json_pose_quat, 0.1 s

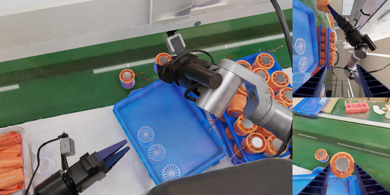R 528 -113 186, 73 26 -63, 31 -95 -3, 54. L 277 60 246, 45 -89 0, 4 2 100, 69. Camera 144 31 885, 37 -8 -93, -21 -98 0
{"right": {"position": [0.528, -0.113, 0.186], "rotation": [0.082, -0.892, -0.137, -0.423], "gripper": 0.054}, "left": {"position": [0.277, 0.060, 0.246], "rotation": [0.692, 0.684, 0.180, 0.147], "gripper": 0.069}}

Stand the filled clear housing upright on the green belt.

{"right": {"position": [0.577, -0.140, 0.170], "rotation": [0.049, -0.904, -0.095, -0.414], "gripper": 0.013}, "left": {"position": [0.253, 0.052, 0.225], "rotation": [0.623, 0.743, 0.067, 0.236], "gripper": 0.068}}
